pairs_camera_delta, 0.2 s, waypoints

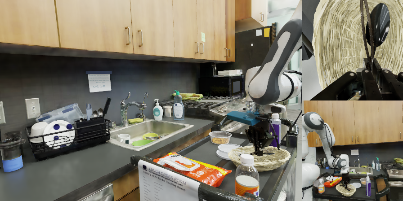R 436 211 742, 7 99 10, -20 -9 98, 9. Camera 377, -6 -99 -12

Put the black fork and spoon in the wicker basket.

position x=-4 y=+12 z=+0 rotation rx=+0.5 ry=+0.2 rz=+0.8 grip=-9
